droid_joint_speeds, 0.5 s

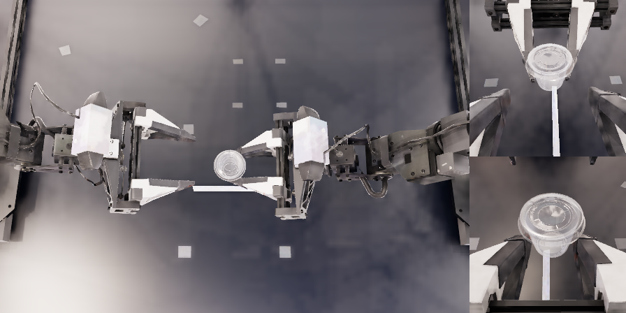R joints -2 10 50 -1 -41 -1, 11 -1 118, 0 95 -32, 100 0 1, 31. L joints 1 -8 62 2 -34 -1, 12 68 156, 1 -94 -33, -100 -1 0, 60. Camera -171 -6 814, 28 1 -96, 1 -100 -1

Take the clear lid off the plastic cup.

[0.00, 0.00, 0.00, 0.00, 0.00, 0.00, 0.60, -0.01, 0.23, -0.16, -0.04, -0.07, 0.02, 0.09]
